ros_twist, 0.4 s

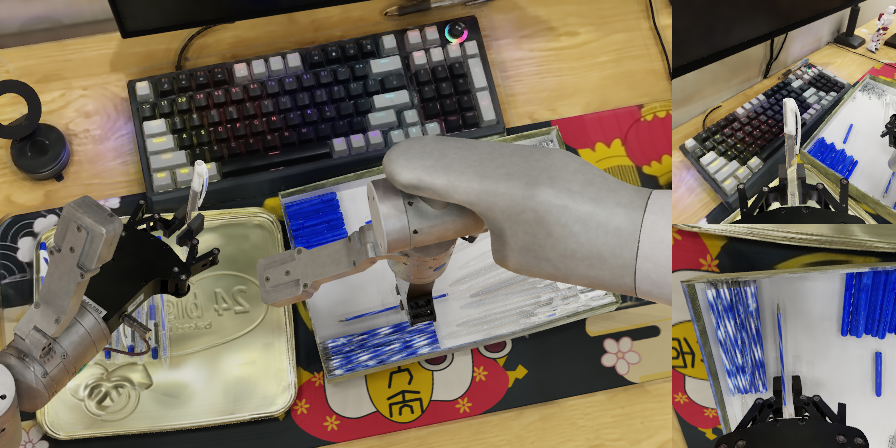R 391 -91 29, 0 1 -100, 99 11 0, 9. L 456 111 132, 68 -65 -34, -67 -74 6, 8. Camera 108 18 1075, 33 -4 -94, -13 -99 0

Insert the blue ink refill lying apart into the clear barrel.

right_twist: {linear: {x: -0.007, y: -0.004, z: -0.024}, angular: {x: 0.01, y: -0.01, z: 0.01}}
right_gripper: {position: 0.009}
left_twist: {linear: {x: 0.000, y: 0.000, z: 0.000}, angular: {x: 0.00, y: 0.00, z: 0.00}}
left_gripper: {position: 0.000}
